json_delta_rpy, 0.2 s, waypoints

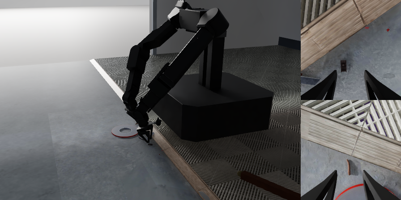R 322 -168 42, -36 -12 -93, -34 94 1, 44. L 348 145 44, -25 21 -94, 57 82 3, 46. Camera 900 1687 883, -32 -88 -34, -94 34 0

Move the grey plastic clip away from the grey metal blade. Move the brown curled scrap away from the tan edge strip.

{"right": {"position": {"x": 0.4, "y": -2.1, "z": -1.2}, "rotation": {"roll": -0.4, "pitch": -0.1, "yaw": 0.1}}, "left": {"position": {"x": -4.8, "y": -5.4, "z": -2.5}, "rotation": {"roll": -0.4, "pitch": 0.9, "yaw": 0.0}}}
